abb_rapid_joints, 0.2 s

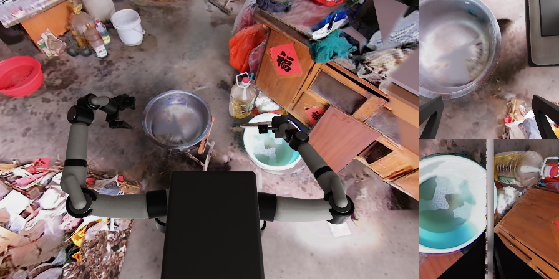R joints -76 91 -69 -119 5 8 -40, 456 -299 507, 58 15 -80, 79 12 60, 7. L joints -75 92 -41 -97 40 2 -99, 369 342 675, 11 -51 -85, -99 -1 -12, 89. Camera -190 6 1505, 49 1 -87, 3 -100 1
T_ROB_R: MoveAbsJ [-76.2,91.1,-69.2,-118.9,4.9,7.7,-40.4], vmax, fine, tool0;
T_ROB_R: g_MoveTo 6.9;
T_ROB_L: MoveAbsJ [-75.0,92.5,-40.6,-97.1,40.0,2.2,-98.7], vmax, fine, tool0;
T_ROB_L: g_MoveTo 88.8;

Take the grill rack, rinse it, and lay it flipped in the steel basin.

T_ROB_R: MoveAbsJ [-79.3,93.1,-68.6,-122.9,5.1,2.5,-38.1], vmax, fine, tool0;
T_ROB_R: g_MoveTo 0.0;
T_ROB_L: g_MoveTo 89.8;
